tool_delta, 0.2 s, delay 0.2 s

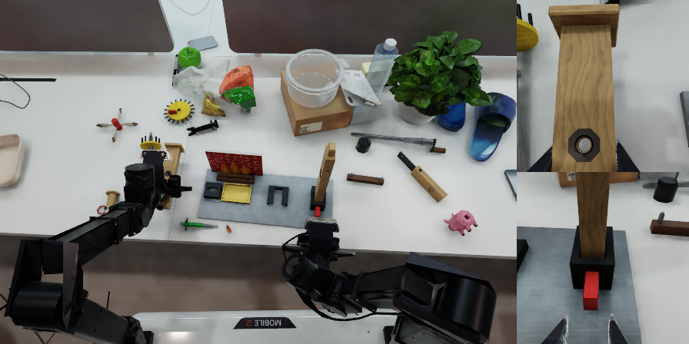R 117 815 285, 12 37 92, 99 -2 -12, 25. L -282 806 428, 6 67 74, 100 0 -8, 36. Camera 863, -4 88 48, 100 4 0

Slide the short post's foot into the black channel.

R500500500500500500501 L499508490496499495464
